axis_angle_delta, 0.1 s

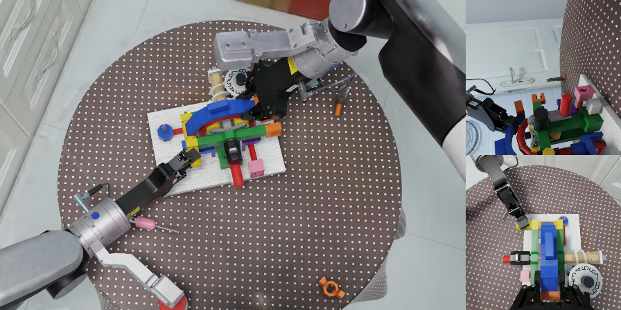R 505 -5 181, -16 56 -82, 96 27 0, 22. L 433 79 122, 70 -71 -13, -3 15 -99, 16. Camera 123 -6 1075, 32 2 -95, 6 -100 0

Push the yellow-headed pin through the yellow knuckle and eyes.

right position: 0.1 -0.4 -0.8; rotation: 0.95 0.31 -0.10 4.8; gripper: 0.0
left gripper: 0.0
